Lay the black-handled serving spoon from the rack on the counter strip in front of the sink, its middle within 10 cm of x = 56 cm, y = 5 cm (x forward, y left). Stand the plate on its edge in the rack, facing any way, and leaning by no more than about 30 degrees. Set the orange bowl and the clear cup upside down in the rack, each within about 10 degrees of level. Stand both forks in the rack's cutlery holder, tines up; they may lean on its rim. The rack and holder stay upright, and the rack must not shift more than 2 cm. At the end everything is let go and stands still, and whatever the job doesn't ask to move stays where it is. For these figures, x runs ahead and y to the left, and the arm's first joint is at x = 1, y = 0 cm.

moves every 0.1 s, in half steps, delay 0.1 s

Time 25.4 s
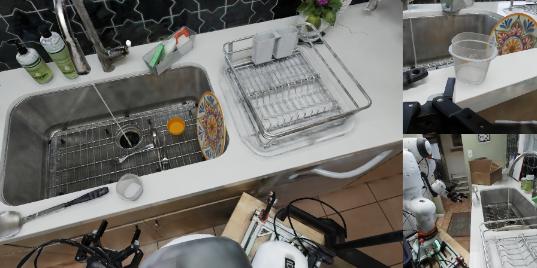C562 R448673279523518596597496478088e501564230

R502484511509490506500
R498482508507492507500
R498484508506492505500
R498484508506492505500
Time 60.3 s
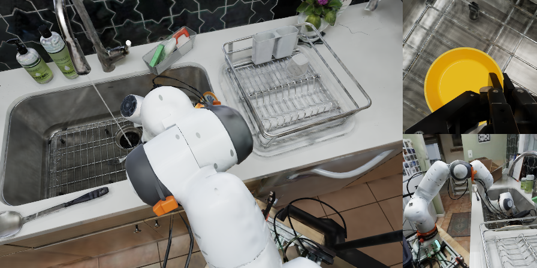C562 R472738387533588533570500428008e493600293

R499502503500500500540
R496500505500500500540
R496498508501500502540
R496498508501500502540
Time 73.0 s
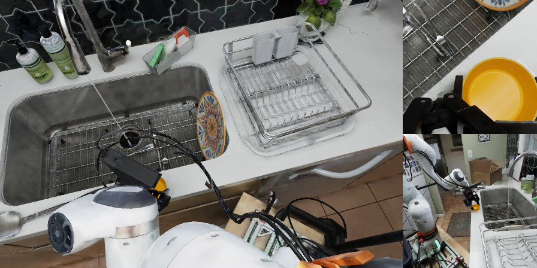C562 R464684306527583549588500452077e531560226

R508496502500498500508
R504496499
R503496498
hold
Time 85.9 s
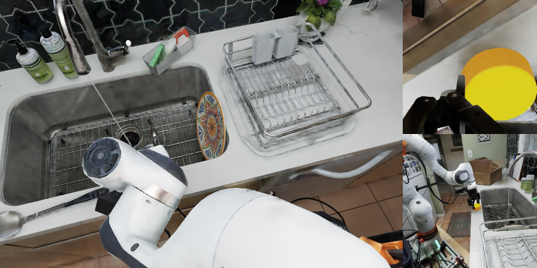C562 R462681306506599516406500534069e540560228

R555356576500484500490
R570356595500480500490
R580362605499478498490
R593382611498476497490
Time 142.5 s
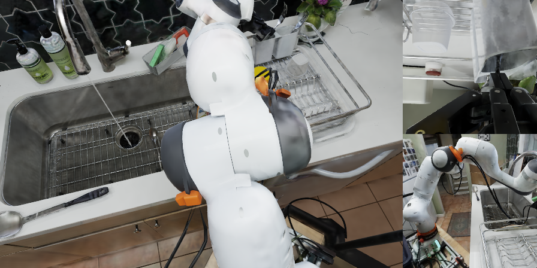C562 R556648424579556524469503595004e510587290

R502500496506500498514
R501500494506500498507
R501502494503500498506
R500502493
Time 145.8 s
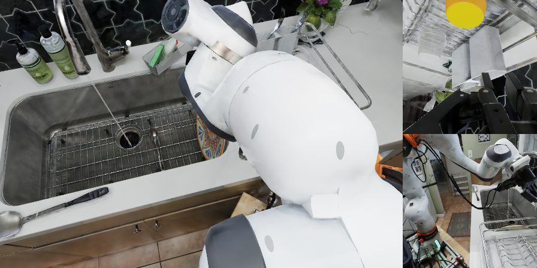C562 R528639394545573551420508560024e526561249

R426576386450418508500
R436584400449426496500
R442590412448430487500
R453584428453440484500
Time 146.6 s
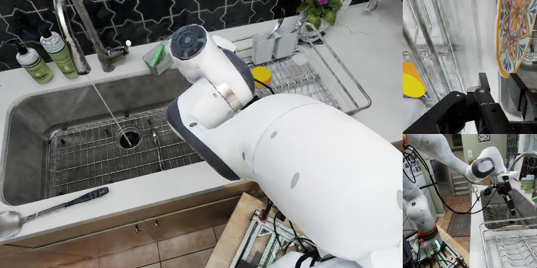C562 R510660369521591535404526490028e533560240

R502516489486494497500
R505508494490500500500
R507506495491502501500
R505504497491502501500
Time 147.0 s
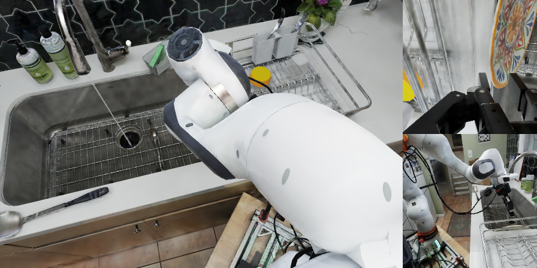C562 R509662367522592533406528483028e532560241

R505504497493504500500
R503502501496502501500
R501498504
R501498504
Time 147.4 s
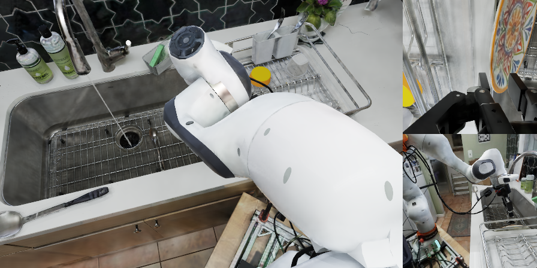C562 R510663366521593530405527483028e533560241

R501498504
R501500504
hold
hold
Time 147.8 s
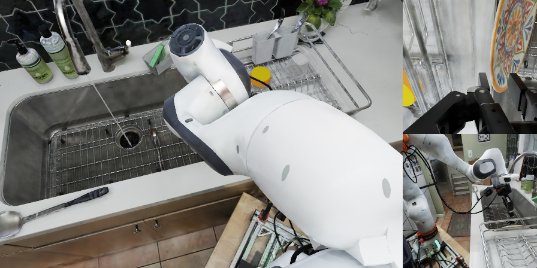C562 R510663367522593529405527483028e532560242

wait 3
R503520498501502497500
R506542498501502494500
R511562498503504491500
R512576499505504489500
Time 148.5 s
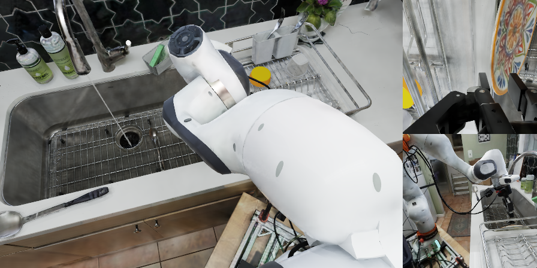C562 R510665367523593528406528483028e531560243

R513572505506504491500
R515564507507502493500
R518554512508502497500
R519548514509502499500
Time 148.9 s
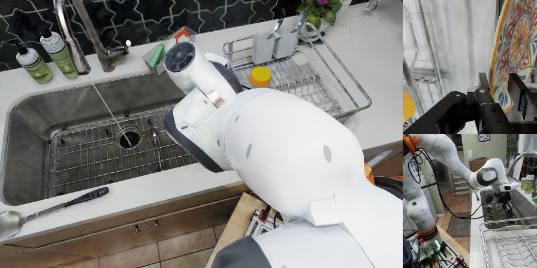C562 R511675367528592527407533484028e527561248

R519542514507502500500
R516540513507502500500
R511528509507500500500
R507518507506500501500
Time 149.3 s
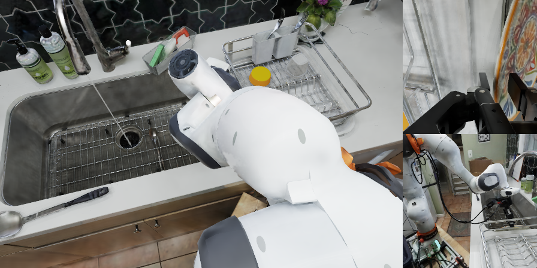C562 R513680368529592528407534485028e524562252

R505510504507500503500
R505504504507500503500
R504502502507500503500
R504502502506500501500
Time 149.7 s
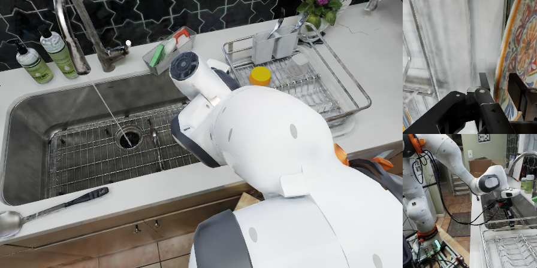C562 R514682369529592528407534485028e523562253

R503504498506502501472
R502504496503502501472
R498504494503500501475
R505500497500500500484
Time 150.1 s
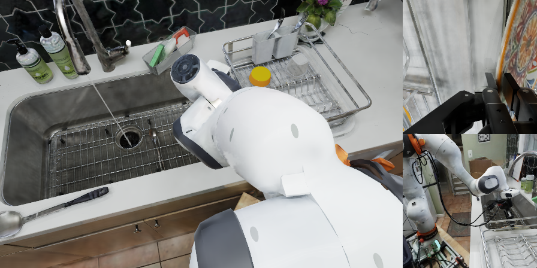C562 R514682370528591530407533486014e523562253

R508500497500500500487
R507500495500500500487
R505500497499500498487
R506500498
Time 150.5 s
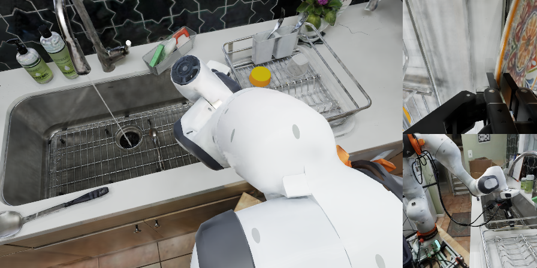C562 R513682369528591531407533486013e524562252

R506500498
R506500498
R506500498
R506500498
R506500498
R506500498
R506500498
R506500498
R506500498
R506500498
R506500498
R491488494496498508490
R474476491494496516490
R459452487493494522490
R445432484494492526490
R440398483495494521489
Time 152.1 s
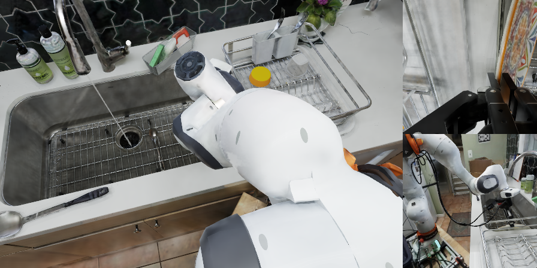C562 R512680369523593529405528485010e525562250

R438370484496494515491
R449336489497496509493
R459314494498496508494
R469300497498494508494
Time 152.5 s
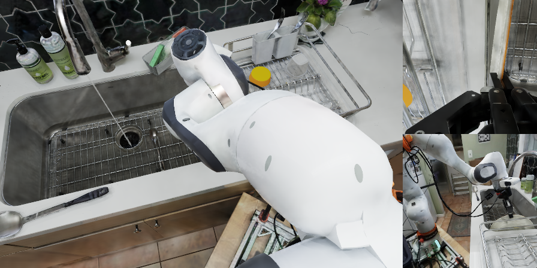C562 R508664367519594528404524484005e531560243

R476294500498494508495
R480294502498492508495
R481296504497490509495
R480298506497486509495
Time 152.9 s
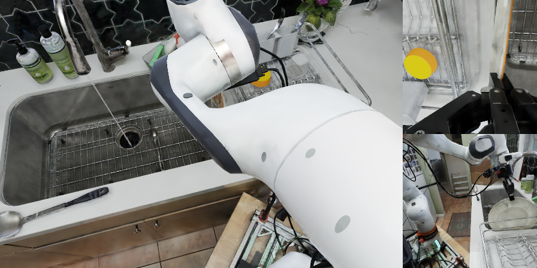C562 R510636366518594529404523484005e537560234

R477300509495484511495
R474300511495482511495
R469300512495480511495
R477316513495478511495
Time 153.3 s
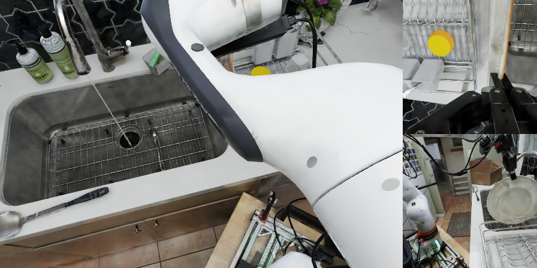C562 R514608366515595529404521481004e538560232

R488332518495478511495
R516368520495480511495
R542396522497484509495
R577436520497486507495
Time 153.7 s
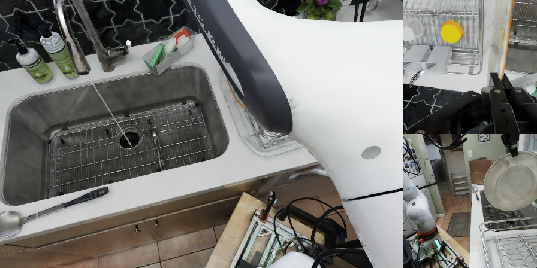C562 R521585365511595528405518475004e538560234

R603462516497488507495
R608484513499488506495
R604496511500488507495
R568516511500488507495
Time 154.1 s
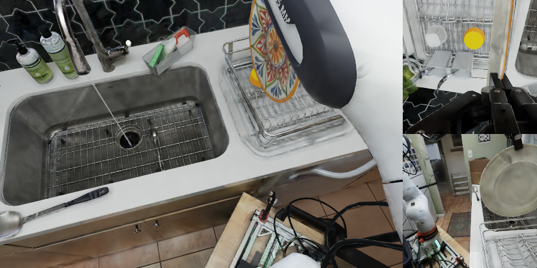C562 R543581365511596526405518475004e539560235

R538532513503488508495
R498556518506486508495
R474574523507486510495
R461568522507486507495
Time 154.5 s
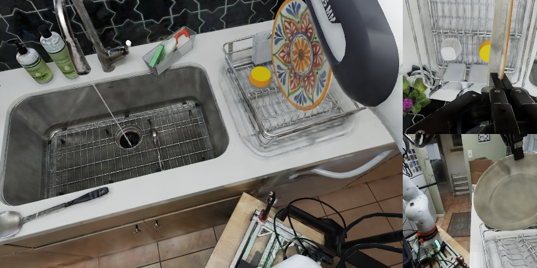C562 R556587364511596524405517474004e541560234

R460554520507488507495
R463526516509490506495
R465504517509492506495
R467490515511492505495
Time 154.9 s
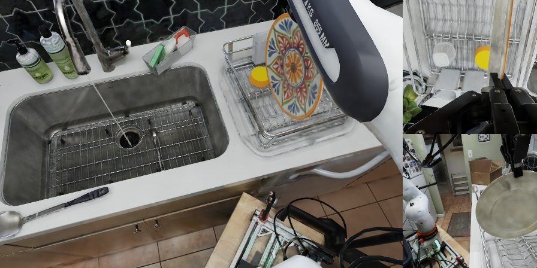C562 R555598364509597523405515472004e543561231

R466484518511492505495
R466484518509492503495
R466484521509492503495
R468488517507494503495
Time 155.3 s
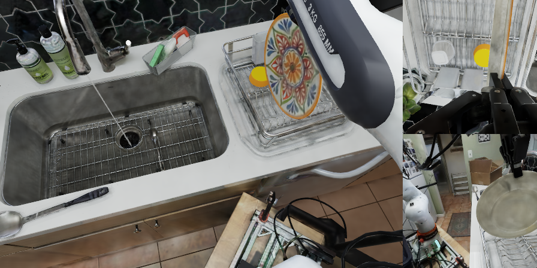C562 R554597364508596525405515472004e543561230

R476492511504496502495
R485496506
R492498503
R497500502
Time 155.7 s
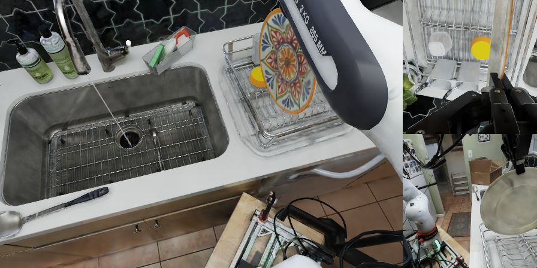C562 R551596366508596528406516470004e543561230

hold
hold
hold
hold
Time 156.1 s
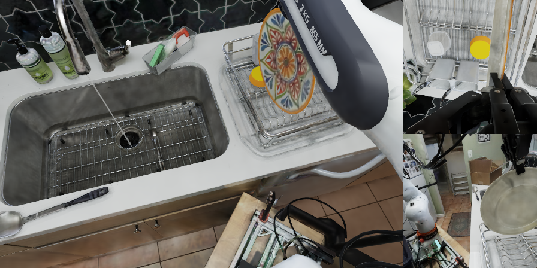C562 R551596366507596528406516470004e543561230

hold
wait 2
R498518501
R499540503
R498560501
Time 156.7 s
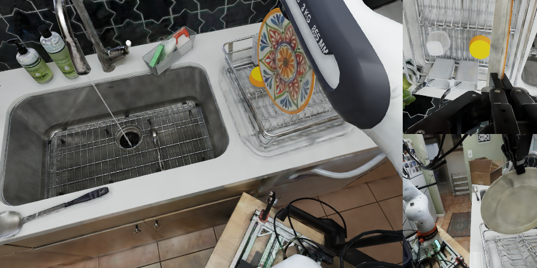C562 R551597366506596528406515470004e544561230

R500574500
R502576496
R505574494500500500495
R513562491499500503495
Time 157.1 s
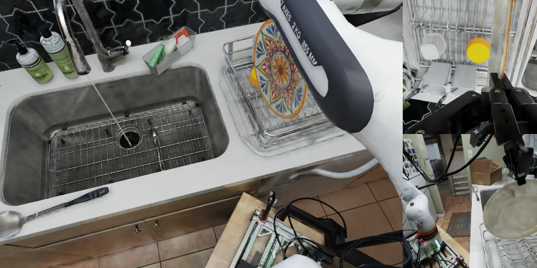C562 R550606368505596528406514469004e544561230

R519552492499500506495
R524542493498500508495
R525536497496500512495
R527532501496498512495
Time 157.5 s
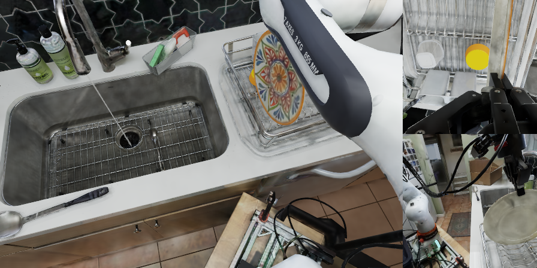C562 R552613368503596527405511471004e545561230

R528532505495496513495
R526530509495496511495
R524530510495496511495
R517520510496496505495
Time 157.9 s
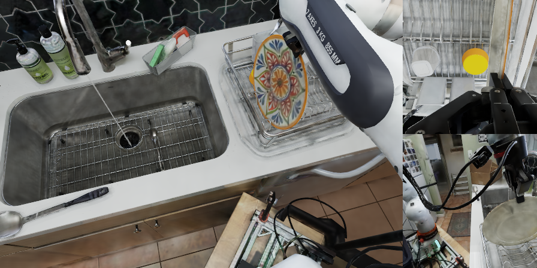C562 R556617367495597525404502471004e546561231

R510510510
R504504509
R501504509
R501504509498498497515
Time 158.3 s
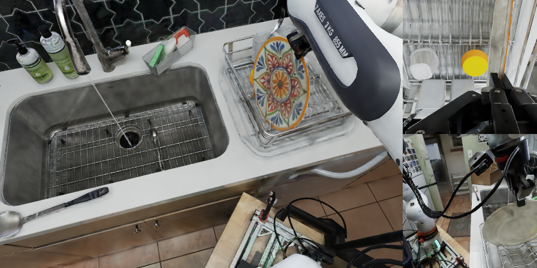C562 R557619368492597524404500470004e546561232

R503504508498498497515
R503504508498498497514
R504506502498498497505
R504506499
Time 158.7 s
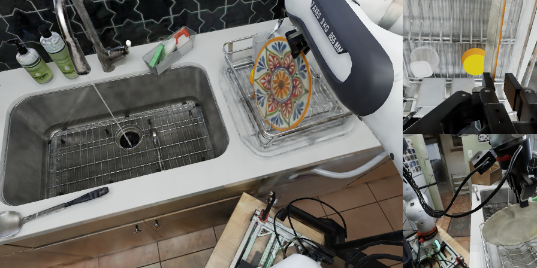C562 R557619369493597524405501470019e545561233

R504504495
R504500495
R503500493
R501498494
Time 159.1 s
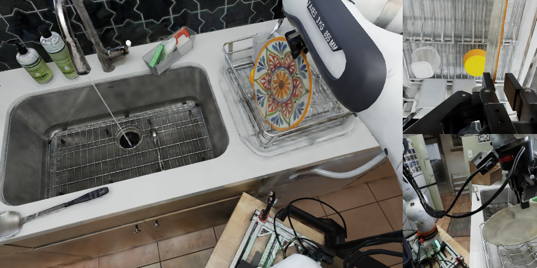C562 R558619369494597524405501469019e544561234

R500498493
R498498494
R498498494
R498498494
R498500494
R498500494
R499500496
R499502496
hold
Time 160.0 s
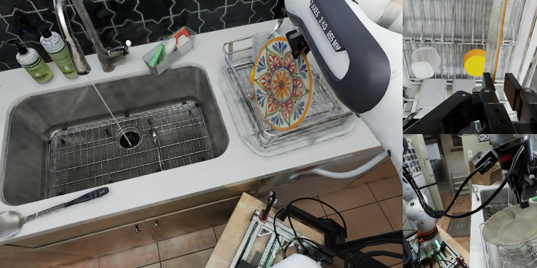C562 R558619369493597524405501469019e545561234

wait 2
R514508503497500507500
R528512510494500516500
R542516515493500525506
R556516525491500526506
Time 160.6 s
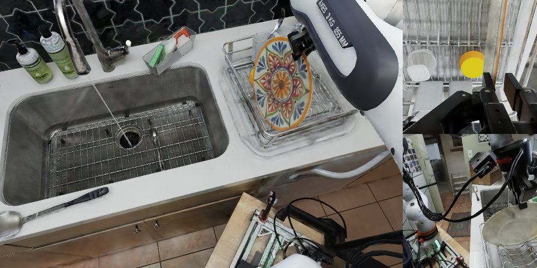C562 R559620368488597522405495469020e544561235

R556508532490500521508
R550500538491500518500
R543474541493500507508
R540450540496500498505
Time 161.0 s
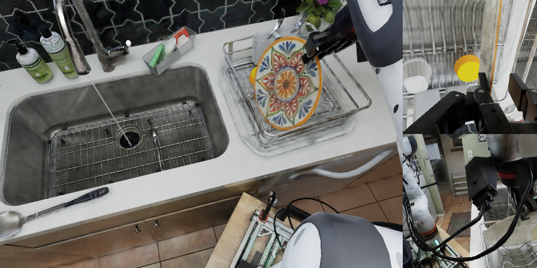C562 R566622368471594518407478469030e541561244

R536428538497500492508
R534414532499502491500
R531406525499502491500
R526404521499502491500
